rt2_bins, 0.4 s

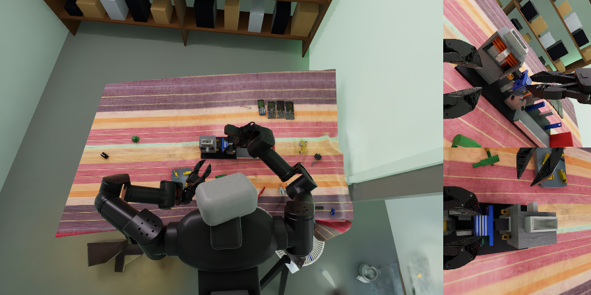R 448 -34 109, 4 51 -86, 100 -8 0, 37. L 347 88 92, 79 -44 -43, -61 -67 -43, 32. Camera 66 0 1286, 30 0 -96, -5 -100 -2

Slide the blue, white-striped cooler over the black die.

0 128 129 128 128 128 128 255 128 128 128 128 128 128 164
